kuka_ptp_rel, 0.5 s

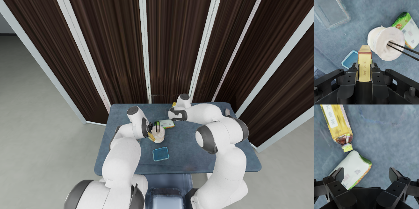R joints 21 19 -5 -121 3 149 4, 598 -83 136, 17 5 -99, -57 -81 -13, 85. L joints 6 -32 -17 -160 -29 133 -88, 365 150 232, 10 -23 -97, 79 -58 22, 17. Camera -128 72 1120, 67 2 -75, 4 -100 0

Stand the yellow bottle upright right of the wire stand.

R: PTP_REL {A1 3.01, A2 10.85, A3 -3.88, A4 11.73, A5 -10.13, A6 2.79, A7 -0.46}
L: PTP_REL {A1 9.00, A2 4.70, A3 -3.72, A4 2.37, A5 8.45, A6 -0.49, A7 -11.17}
L: GRIP(0.0)
